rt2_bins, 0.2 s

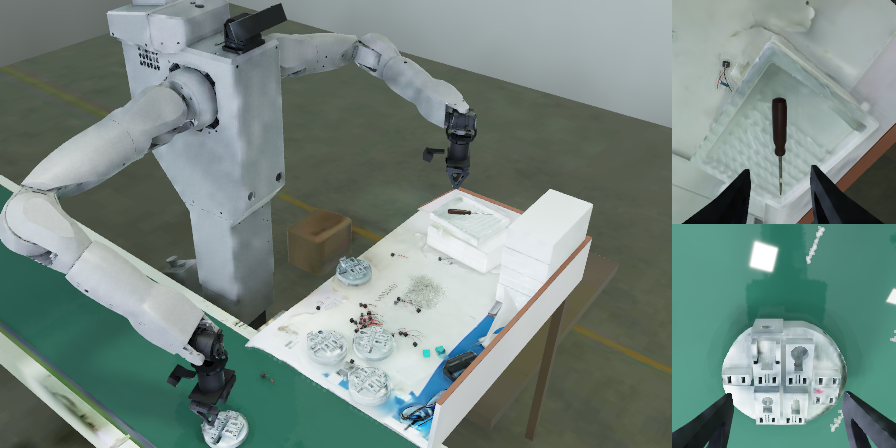R 373 -500 57, 1 1 -100, -27 96 0, 66. L 492 464 231, -1 1 -100, -44 90 1, 37. Camera 1230 -1276 1348, -46 68 -56, 83 56 0

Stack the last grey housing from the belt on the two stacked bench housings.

0 125 125 112 128 129 124 65 128 128 128 128 128 128 149
